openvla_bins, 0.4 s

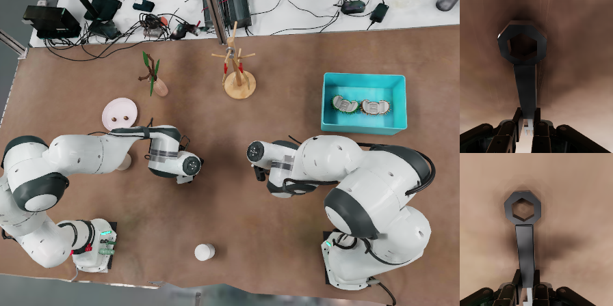R 250 55 1241, 46 18 87, -22 -93 30, 18. L -269 21 1324, -38 -5 92, -51 84 -16, 17. Camera 1247, -14 -27 -95

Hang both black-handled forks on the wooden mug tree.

123 109 98 128 121 133 1 125 112 92 126 131 124 0
